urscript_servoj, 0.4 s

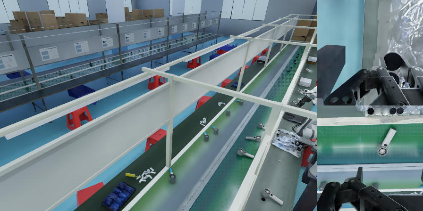R joints -4 -62 -7 -161 -2 125 -8, 345 -273 393, 45 1 -89, 2 100 2, 88. L joints -41 7 -12 -165 22 172 10, 183 -60 13, 3 3 -100, 100 5 3, 29. Camera 415 2119 1449, 54 -68 -49, -78 -62 0
servoj([-0.0768, -1.0863, -0.1158, -2.8043, -0.0373, 2.1902, -0.1346]) # right
rq_move(0) # right
servoj([-0.7138, 0.1278, -0.2102, -2.8878, 0.3919, 2.9972, 0.1814]) # left
rq_move(171) # left

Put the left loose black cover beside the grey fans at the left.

servoj([-0.6684, -0.0118, -0.3319, -2.9287, 0.1303, 2.9154, 0.3651]) # left
rq_move(200) # left
